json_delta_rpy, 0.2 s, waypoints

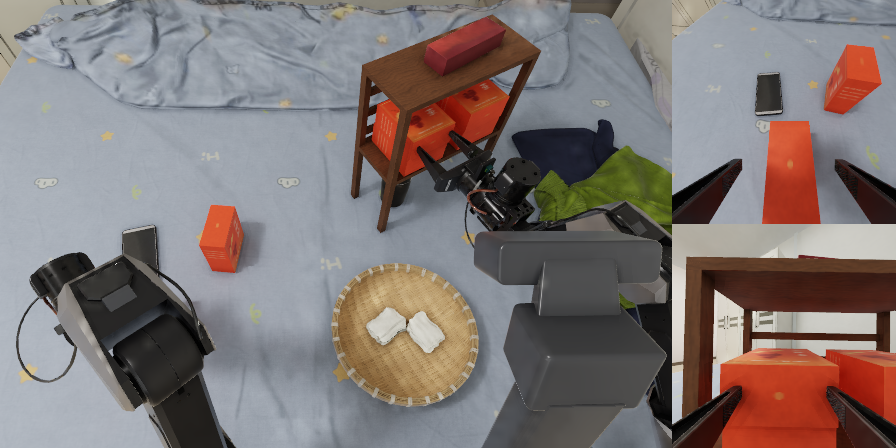R 553 -38 271, 87 49 2, 49 -87 1, 71. L 291 514 152, 47 7 -88, 14 -99 0, 80. Camera 0 194 876, 53 -4 -85, -4 -100 2

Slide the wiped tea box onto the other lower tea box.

{"right": {"position": {"x": -0.1, "y": 2.0, "z": -5.8}, "rotation": {"roll": -0.3, "pitch": 1.0, "yaw": 0.1}, "grip": 0.76}, "left": {"position": {"x": 0.1, "y": -0.3, "z": -0.1}, "grip": 0.86}}
